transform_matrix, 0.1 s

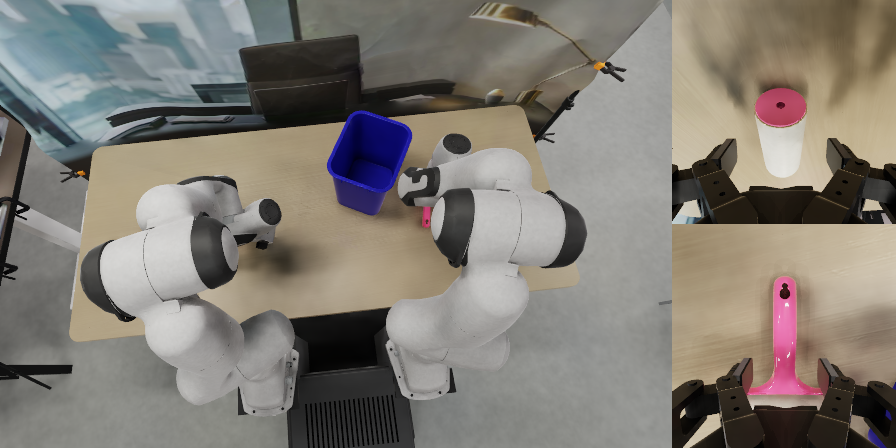R 436 -326 65, 0 0 -100, 15 99 0, 55. L 372 333 50, 11 57 -81, -98 18 -1, 75. Camera -37 3 1193, 35 -2 -94, -10 -100 -2
right matrix: -0.989 0.150 0.002 0.436 0.150 0.989 -0.004 -0.326 -0.002 -0.004 -1.000 0.065; gripper: 0.055
left matrix: -0.145 -0.983 0.113 0.372 -0.800 0.183 0.572 0.333 -0.583 -0.007 -0.813 0.050; gripper: 0.075

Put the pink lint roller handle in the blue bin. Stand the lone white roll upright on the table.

right matrix: -0.988 0.153 -0.002 0.434 0.153 0.988 -0.003 -0.326 0.001 -0.003 -1.000 0.034
left matrix: -0.144 -0.985 0.099 0.375 -0.807 0.174 0.564 0.347 -0.573 0.001 -0.820 0.023
